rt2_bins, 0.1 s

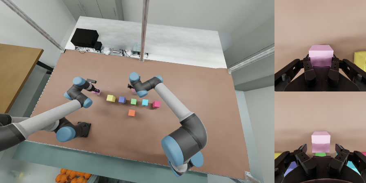R 506 29 140, 0 0 -100, 2 -100 0, 85. L 429 474 83, 0 0 -100, -9 -100 0, 51. Camera 250 -34 959, 27 4 -96, 15 -99 0

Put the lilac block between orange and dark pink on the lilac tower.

0 128 128 129 128 128 128 0 128 128 129 128 128 128 223
